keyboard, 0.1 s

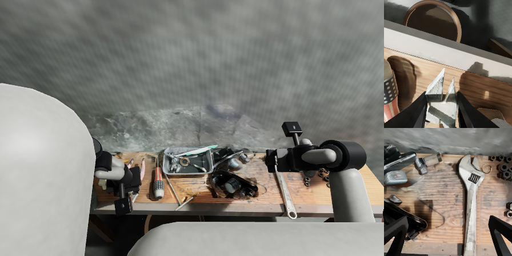R 283 516 353, -2 85 53, 100 1 3, 89. L -209 614 299, 7 100 2, -97 7 -25, 32. Base. Camera 671, -1 71 70, 100 1 0

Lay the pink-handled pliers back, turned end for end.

L> d1 r1 w10 q4 x32
